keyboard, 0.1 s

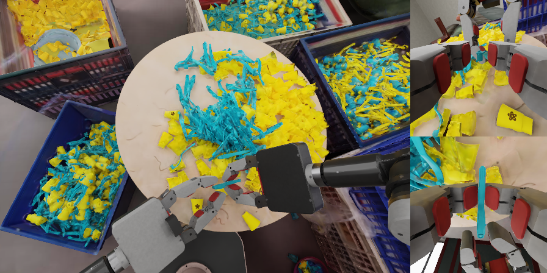R 122 615 31, -49 87 -2, 17 8 -98, 11. L 80 556 18, 80 24 55, 46 35 -81, 34. Camera 668, 8 96 28, 100 -9 0

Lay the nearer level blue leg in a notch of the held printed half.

R> x1 L> a6 r3 s5 k1 e1 z38
